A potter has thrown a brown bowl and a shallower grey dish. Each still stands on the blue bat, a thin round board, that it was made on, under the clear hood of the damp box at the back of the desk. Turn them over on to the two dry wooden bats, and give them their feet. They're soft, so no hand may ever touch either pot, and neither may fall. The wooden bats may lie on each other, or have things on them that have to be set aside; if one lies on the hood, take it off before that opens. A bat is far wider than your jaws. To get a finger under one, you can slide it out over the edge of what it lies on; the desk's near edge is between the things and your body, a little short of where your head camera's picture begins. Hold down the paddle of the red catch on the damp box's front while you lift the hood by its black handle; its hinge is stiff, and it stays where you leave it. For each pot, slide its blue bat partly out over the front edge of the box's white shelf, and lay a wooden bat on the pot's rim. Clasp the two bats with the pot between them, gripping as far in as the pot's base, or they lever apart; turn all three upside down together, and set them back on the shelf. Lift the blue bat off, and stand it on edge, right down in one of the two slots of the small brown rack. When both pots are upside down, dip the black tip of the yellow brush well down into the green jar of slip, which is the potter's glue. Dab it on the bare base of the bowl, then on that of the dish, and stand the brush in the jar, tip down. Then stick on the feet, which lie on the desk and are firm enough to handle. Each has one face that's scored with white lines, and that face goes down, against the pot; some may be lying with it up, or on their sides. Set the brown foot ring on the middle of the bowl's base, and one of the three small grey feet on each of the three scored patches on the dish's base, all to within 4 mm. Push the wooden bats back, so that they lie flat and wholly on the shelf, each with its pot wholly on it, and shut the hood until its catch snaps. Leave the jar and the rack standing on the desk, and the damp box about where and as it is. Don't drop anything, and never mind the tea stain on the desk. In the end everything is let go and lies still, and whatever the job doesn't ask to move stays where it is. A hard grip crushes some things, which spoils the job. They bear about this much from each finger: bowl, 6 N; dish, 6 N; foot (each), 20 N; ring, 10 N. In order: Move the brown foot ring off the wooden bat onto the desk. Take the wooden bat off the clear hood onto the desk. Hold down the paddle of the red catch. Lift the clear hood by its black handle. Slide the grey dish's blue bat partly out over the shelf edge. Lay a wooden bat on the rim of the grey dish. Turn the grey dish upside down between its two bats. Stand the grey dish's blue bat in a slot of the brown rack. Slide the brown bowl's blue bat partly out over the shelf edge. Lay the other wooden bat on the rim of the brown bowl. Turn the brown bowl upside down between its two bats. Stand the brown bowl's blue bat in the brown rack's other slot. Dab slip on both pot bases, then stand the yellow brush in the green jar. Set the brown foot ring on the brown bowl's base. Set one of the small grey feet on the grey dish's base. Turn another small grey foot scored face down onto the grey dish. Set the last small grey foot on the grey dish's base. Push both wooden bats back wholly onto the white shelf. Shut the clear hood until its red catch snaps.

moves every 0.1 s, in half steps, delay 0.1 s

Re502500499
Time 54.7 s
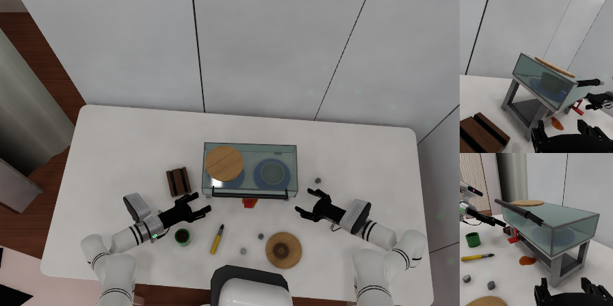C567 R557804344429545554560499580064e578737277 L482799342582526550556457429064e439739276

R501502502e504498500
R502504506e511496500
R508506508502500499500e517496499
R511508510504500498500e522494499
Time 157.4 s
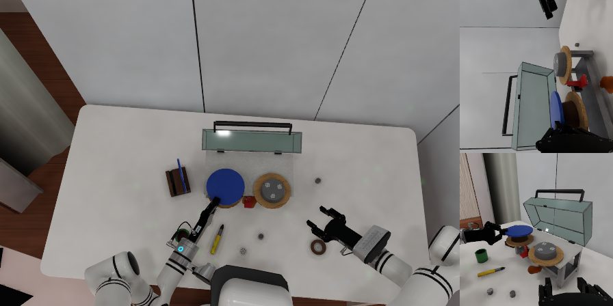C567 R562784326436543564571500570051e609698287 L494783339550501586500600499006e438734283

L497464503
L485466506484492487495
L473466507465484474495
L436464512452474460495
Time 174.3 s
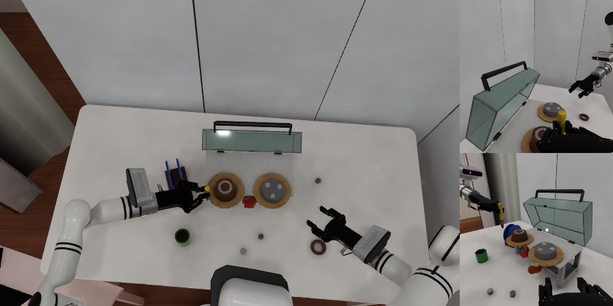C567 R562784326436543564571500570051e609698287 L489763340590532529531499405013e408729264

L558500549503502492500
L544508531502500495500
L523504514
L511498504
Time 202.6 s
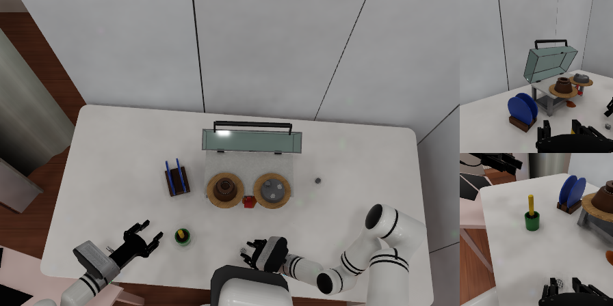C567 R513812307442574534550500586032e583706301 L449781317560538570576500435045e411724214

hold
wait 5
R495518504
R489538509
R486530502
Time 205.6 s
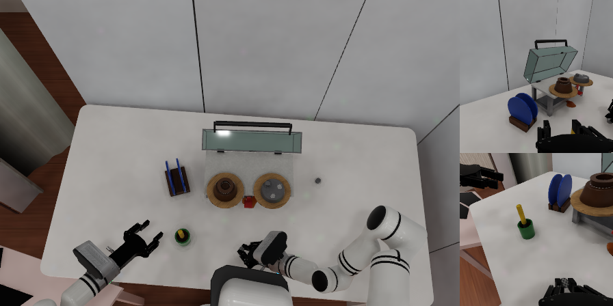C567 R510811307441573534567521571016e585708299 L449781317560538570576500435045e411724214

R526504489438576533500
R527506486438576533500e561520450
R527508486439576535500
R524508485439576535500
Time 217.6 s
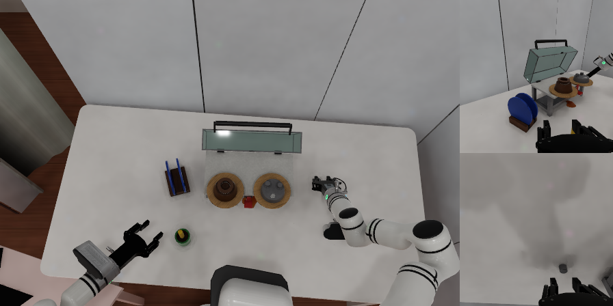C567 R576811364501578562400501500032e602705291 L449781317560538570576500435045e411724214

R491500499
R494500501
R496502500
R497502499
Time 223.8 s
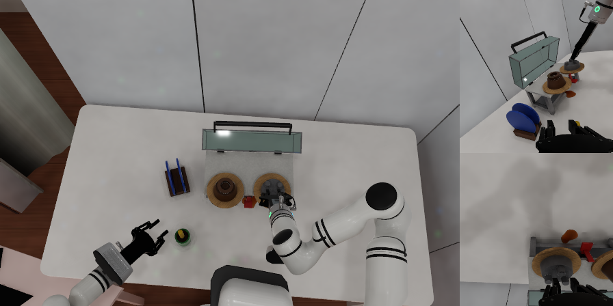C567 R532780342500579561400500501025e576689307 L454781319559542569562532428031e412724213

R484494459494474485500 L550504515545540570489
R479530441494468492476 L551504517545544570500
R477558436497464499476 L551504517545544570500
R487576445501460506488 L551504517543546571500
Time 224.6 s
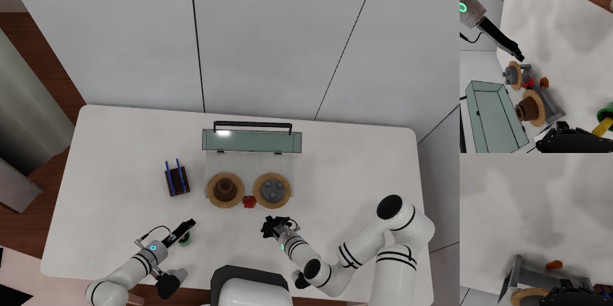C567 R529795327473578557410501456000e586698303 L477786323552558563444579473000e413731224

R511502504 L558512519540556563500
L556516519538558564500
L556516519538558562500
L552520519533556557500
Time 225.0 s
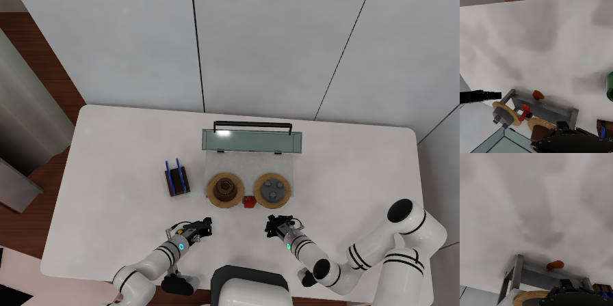C567 R531796328471576557411501454000e591698300 L487790325548564559414549517000e416737233

L549524518533556556500e503508592
L538520516524544542500e501500578
L522512517519530529500
L512508508508514514500
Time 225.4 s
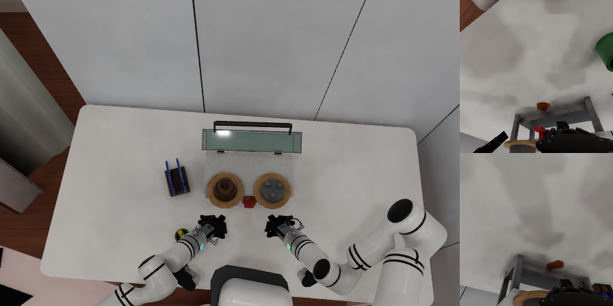C567 R531796328471576557411500454000e591698300 L497795328545570556419505559000e418739250

L506500504
hold
hold
hold
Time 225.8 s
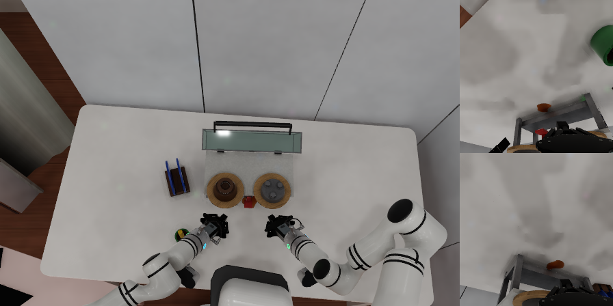C567 R531796328471576557411500454000e591698301 L498796329544571556421500562000e419739253

R502500514 L504500514
R501500528 L505498526
R504498529 L506498524
R503500516 L504500514
R503500512 L503500512
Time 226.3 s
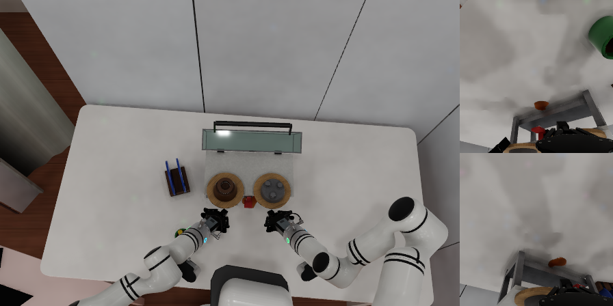C567 R531796332470576557411500454000e591696301 L499796333544571556421501562000e419739256

R504500515 L501498513
R503498518 L502498514
R503498516 L501500513
R503498516 L499500513
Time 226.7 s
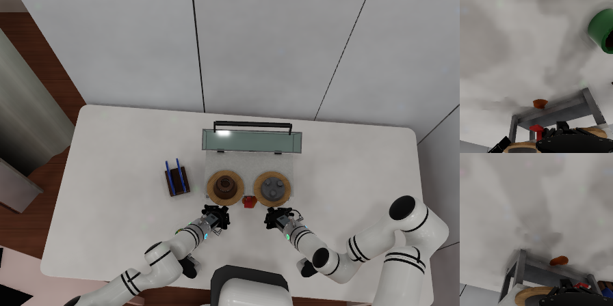C567 R531796334470576557411500454000e590695301 L499796335544571555421501562000e420738259

R503498516 L500498515
R503496516 L500496515
R503494516 L501496513
R503494516 L501496513
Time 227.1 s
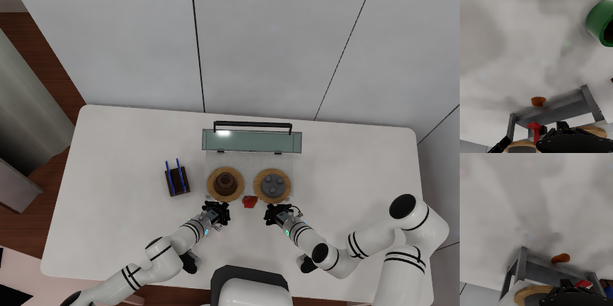C567 R531796337470576557411500454000e590693302 L499795338544570555421501562000e420738261

R503494516 L501496513
R503494516 L501496513
R503494516 L499498513
R501494517 L499498513e495490519
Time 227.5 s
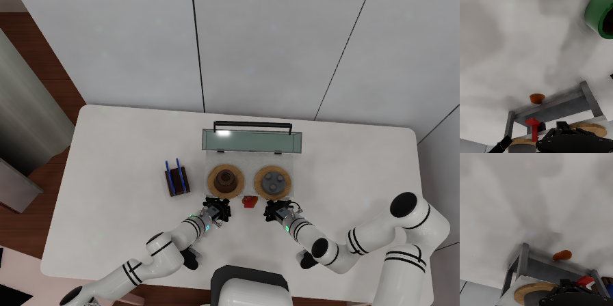C567 R531795339470576557411500454000e590691302 L500794341544570555421501562000e420737264

R501494517 L499496513
R503496516 L499496513
R503496516 L499498513
R504498515 L499500513
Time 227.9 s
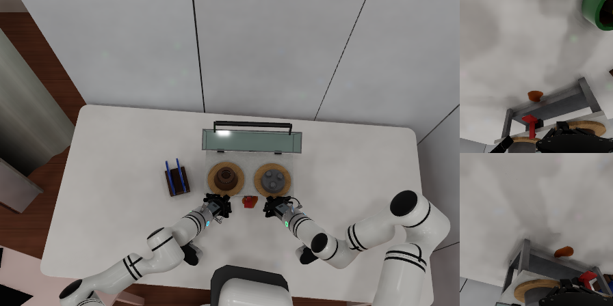C567 R530794342470576557411500454000e589690303 L500793343544570555421501562000e420736267

R504498515 L497500514
R504500515 L497502514
R504500515 L497502514
R505500511 L497504508
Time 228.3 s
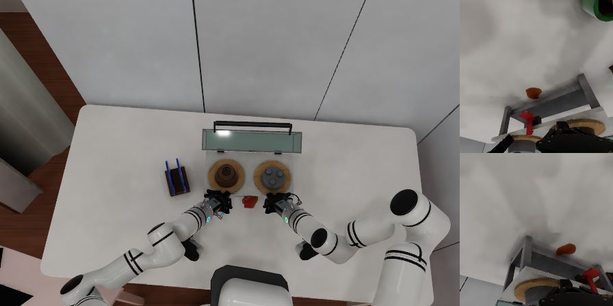C567 R530794345470576557411500454000e589689303 L501793346545570556421501562000e420735269

R504500505 L494504502
R503500503 L494504501
R503500503 L494504501
R503500503 L496504500
R503500503 L496502500
L496502500
hold
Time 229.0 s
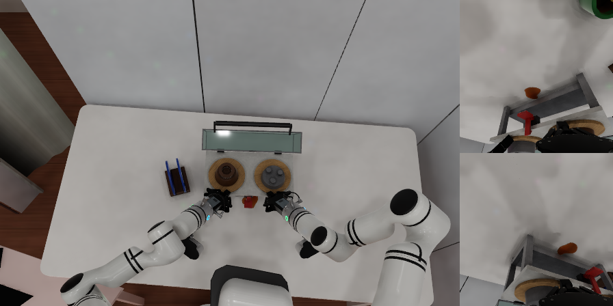C567 R531794346470576557411500454000e589689303 L501793347544570556421501562000e420735270

hold
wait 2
R505488491 L494490492
R510476483 L487480484
R514472481 L485474480
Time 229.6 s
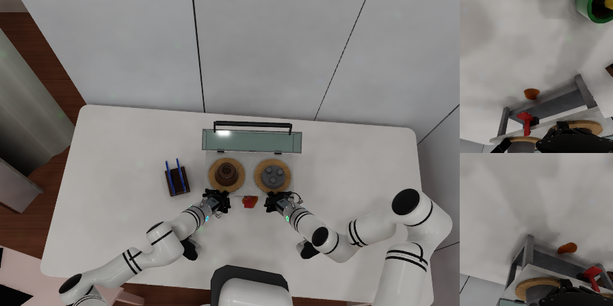C567 R531792344470576557411500454000e590687302 L499792345544571555422500562000e419734270

R514472483 L483474481
R526472476509490507500 L485458491504516509500
R541474469520480515500 L487442501506532519500
R582492458524480520540 L495416528509538522533
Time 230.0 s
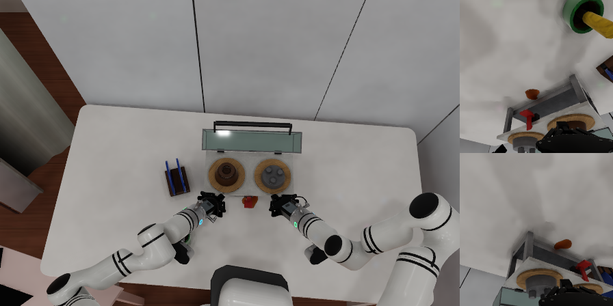C567 R534786340463572559414499448000e599686297 L496786342545573552427496568000e414729271

R588496462524482520540 L501404543511538519533
R584514457516486506530e578522388 L503436532509522511524
R581516456517486504510e547514417 L501440532508520509506e490418548
R551506467512488508500 L503462518503516507500e493438535
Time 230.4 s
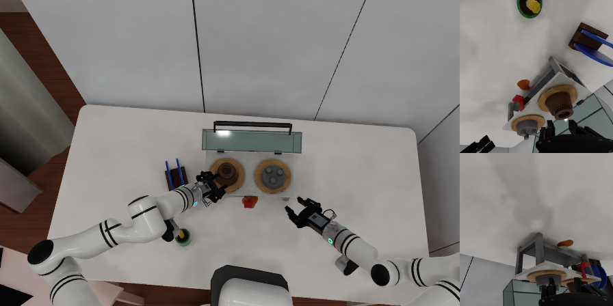C567 R546784335450558564421497439039e618691276 L495772348546574548442484580032e410714285

R557502460519482509500 L503432542509518507500
R551494467521484513500 L506424543509530511500
R540498467517486508500 L505400563516534511500
R509492485509492507500 L504410566518536512500
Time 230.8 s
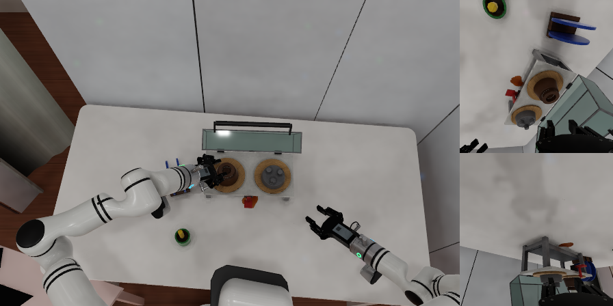C567 R560785328440547565427500432040e622694268 L496761354549576542460477589032e409699293

R497500493 L505418572518538512500
R492498497 L505442578517538510500e543466534
R495500498 L510460583516536506500
R495500498 L512480562510524502500
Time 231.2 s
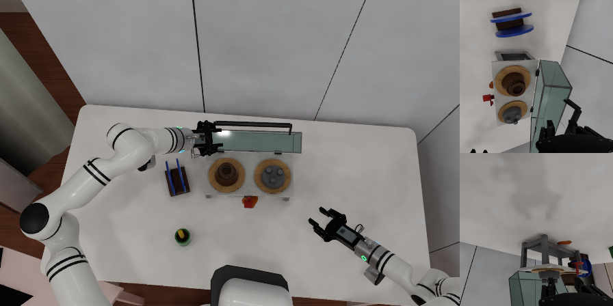C567 R562784327437543565429501430040e622696267 L494745372553576538495458591032e416688300

R495500498 L517494540506514499500
R497500497 L514500518502508499500
L512498503
L512496497
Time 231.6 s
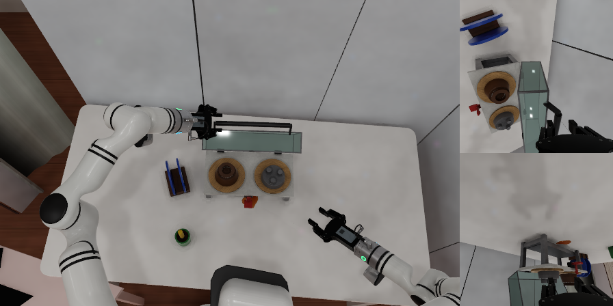C567 R561784326436542564429500430040e622697267 L495744380555575536503455589032e423688304

L508498499
L508498499
L508496499
L506496498
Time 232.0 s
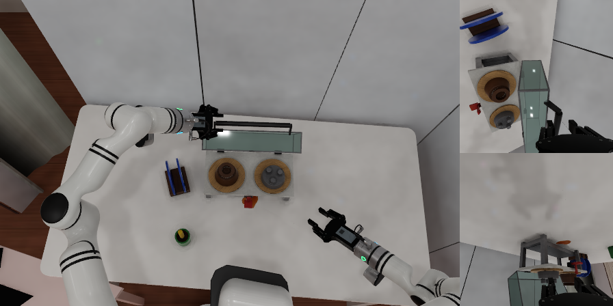C567 R561784326436542564429500430040e622697267 L496744380556575536503455589032e424688304

hold
hold
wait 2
L509512505
L518522512
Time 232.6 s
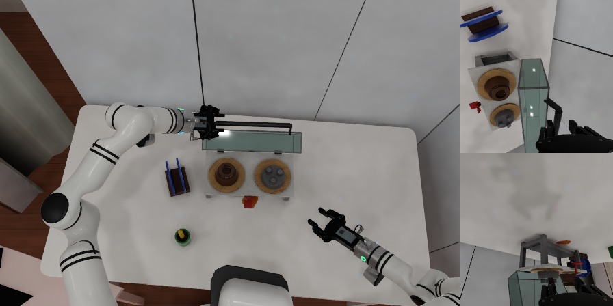C567 R561784326436542564429500430040e622697267 L496744380556575536503455589032e425688304

L523528512
L524528511
L518522507
L512516503
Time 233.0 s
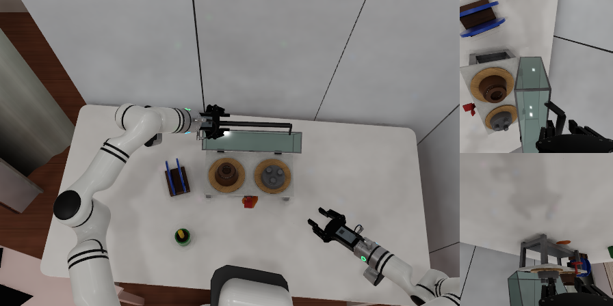C567 R561784326436542564429500430040e622697267 L500748382556574536503455589032e429691306

L505508502501502502484
L501504502501502502484
L499500494504500500490
L499502483506500499500
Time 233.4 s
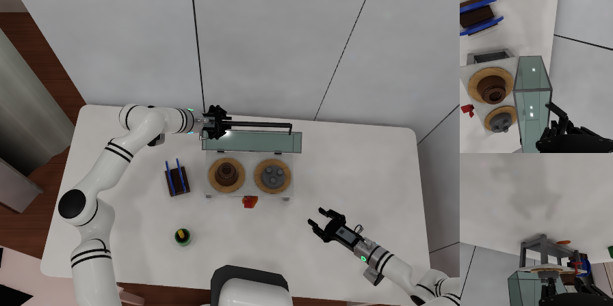C567 R561784326436542564429500430040e622697267 L502750383557574536504454589017e429691305

L492506471512500502500
L489508459516500502500
L487514445522502501500
L486520436524500500500
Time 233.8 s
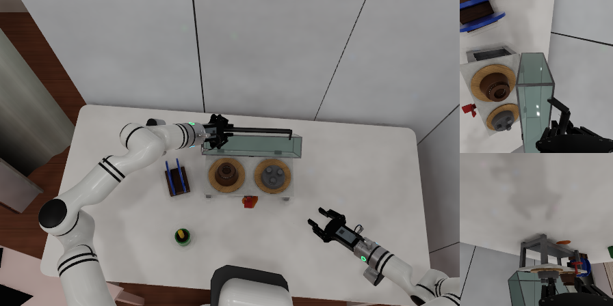C567 R561784326436542564429500430040e622697267 L503749376557569544503445584017e419694300

L487526434527500502500
L486530436528502503500
L486536438528502503500e462568438
L491542439526500500500e475590426
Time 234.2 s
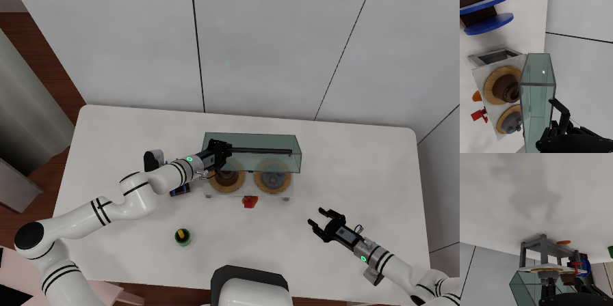C567 R561784326436542564429500430040e622697267 L501753364557561555503432573017e408700291

L494546440526500500500
L495550443523500499500
L497554447523498497500
L498554451524498496500
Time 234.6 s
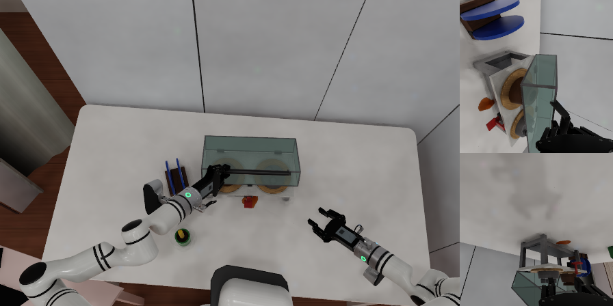C567 R561784326436542564429500430040e622697267 L500761353558549565504419558017e405719274

L498550460520498496500
L496542471514496498500
L498532481513498499500
L500528485510498498500
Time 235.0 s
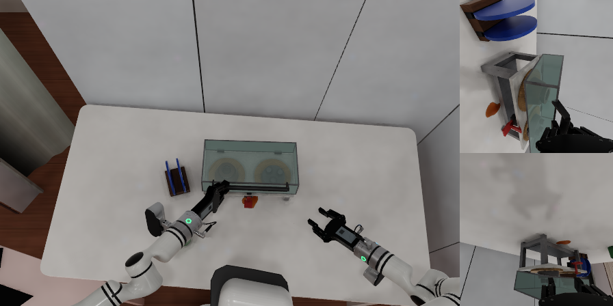C567 R561784326436542564429500430040e622697267 L500770345558537573502410544017e411734250

L499524487508498499500
L498522490506500499500
L499520492506500499500
L498520490504500500500
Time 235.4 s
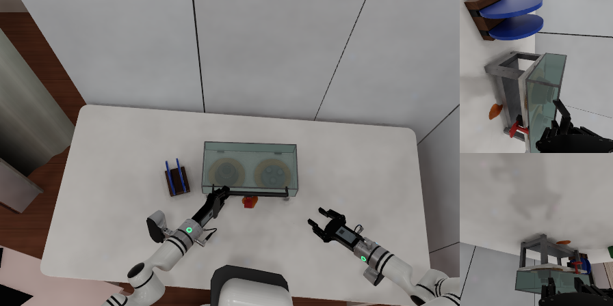C567 R561784326436542564429500430040e622697267 L500775342559531575501407537017e416738241

L499516494
L499508498
L499504498
L499504498
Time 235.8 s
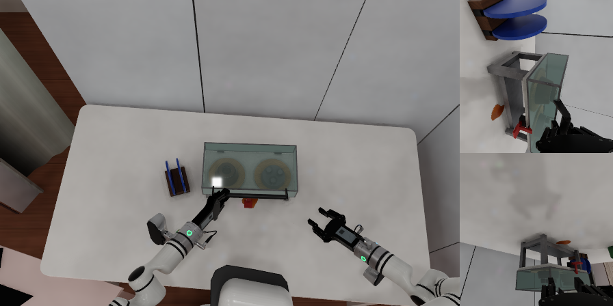C567 R561784326436542564429500430040e622697267 L500776341559529576501407536017e419739238

L499504498
L499504498
L499504498
L499504498
L499504498
L499504498500498500520
L499504498500498500520
L490492487500500500512
L481482476
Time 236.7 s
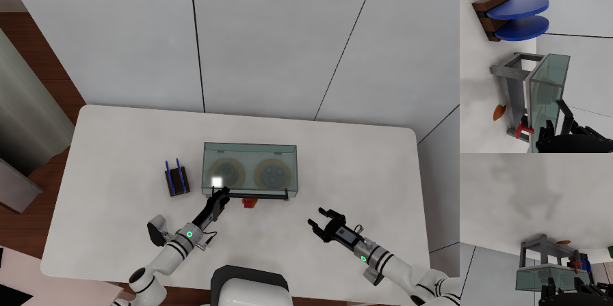C567 R561784326436542564429500430040e622697267 L500777341558530576501407536035e419739236

L468484470500500500527
L464486467500498500527
L451486462500498500517
L440488461
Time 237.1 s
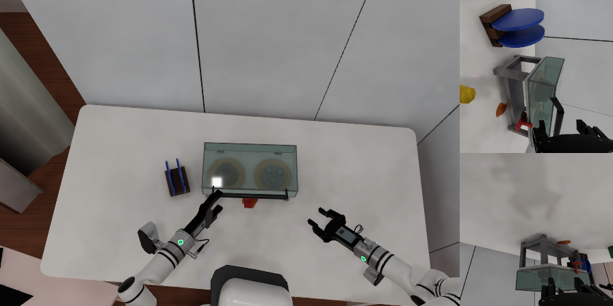C567 R561784326436542564429500430040e622697267 L494773334558529576501407535061e414734230

L431492460
L433490457
L460494474
L485500491
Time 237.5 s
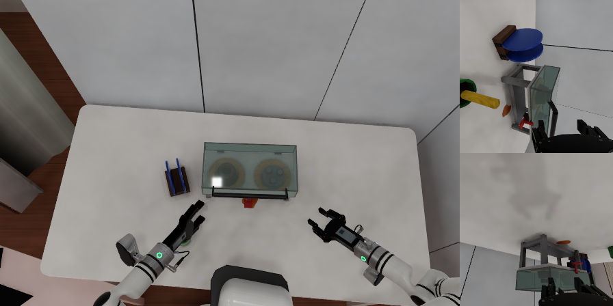C567 R561784326436542564429500430040e622697267 L482771327558529576501406535063e408726222

L500496500
hold
hold
hold
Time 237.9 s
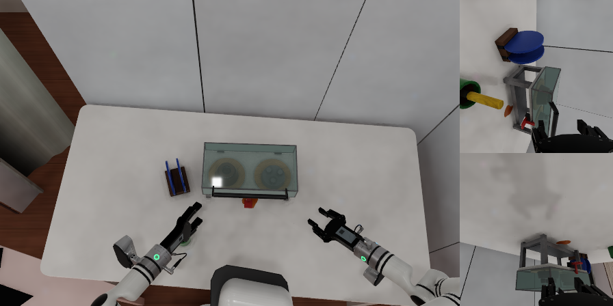C567 R561784326436542564429500430040e622697267 L481771326558530576502407536063e407725221

hold
hold
hold
hold
